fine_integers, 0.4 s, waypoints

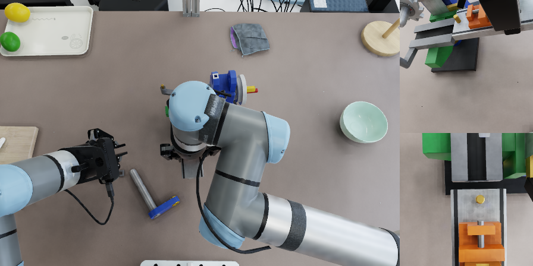R 385 -3 112, 1 0 -100, 9 -100 0, 57. L 400 181 125, 45 -36 -82, -89 -20 -40, 18. Camera 211 -16 774, 34 -2 -94, 0 -100 1
38505,-270,11237,31356,1475,98,5687,39967,18061,12541,-22239,19660,-9292,1844

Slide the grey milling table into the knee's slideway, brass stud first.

39278,-285,11264,31333,1597,219,1623,39962,18044,12544,-22240,19657,-9285,1872
